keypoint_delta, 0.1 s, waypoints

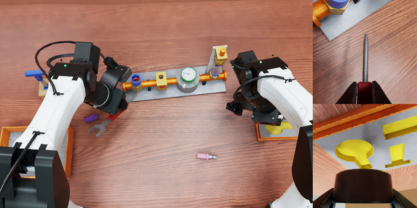R 324 796 263, 57 82 -7, 27 -10 96, 53. L -114 776 285, 41 91 7, 83 -34 -45, 15. Camera 896, -2 94 35, 100 2 0

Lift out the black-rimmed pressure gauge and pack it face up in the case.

R510542493537473525511487447 L492495512463517490489503482
